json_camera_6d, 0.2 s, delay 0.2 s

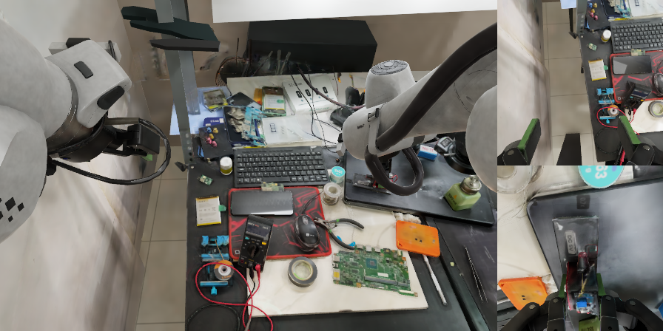R 361 36 902, 25 68 69, 31 -73 61, 33. L -200 -17 524, 2 19 98, 100 -1 -2, 91. Camera 795, 1 -64 -77
{"right": {"position": [0.361, 0.036, 0.902], "rotation": [-0.919, -0.063, 0.389, 0.307, -0.732, 0.608], "gripper": 0.033}, "left": {"position": [-0.200, -0.017, 0.524], "rotation": [-0.008, -0.981, 0.193, 1.000, -0.012, -0.020], "gripper": 0.091}}

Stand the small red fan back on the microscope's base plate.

{"right": {"position": [0.366, 0.017, 0.922], "rotation": [-0.920, -0.067, 0.386, 0.309, -0.729, 0.611], "gripper": 0.000}, "left": {"position": [-0.200, -0.017, 0.524], "rotation": [-0.008, -0.981, 0.193, 1.000, -0.012, -0.020], "gripper": 0.091}}
